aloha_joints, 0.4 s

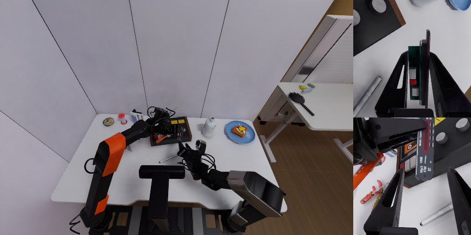R joints 54 91 -36 -40 -35 51, 306 -75 169, 92 31 -25, 7 -75 -66, 47. L joints -41 121 -110 26 -16 -37, 386 -54 169, 35 -70 -62, -31 -71 63, 22. Camera -83 -33 815, 66 0 -75, 2 -100 2
[-0.717, 2.114, -1.921, 0.455, -0.282, -0.649, 0.24, 0.943, 1.592, -0.636, -0.703, -0.606, 0.894, 0.50]

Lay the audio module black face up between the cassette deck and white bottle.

[-0.717, 2.115, -1.921, 0.455, -0.282, -0.649, 0.12, 0.933, 1.656, -0.658, -0.736, -0.599, 0.901, 0.49]
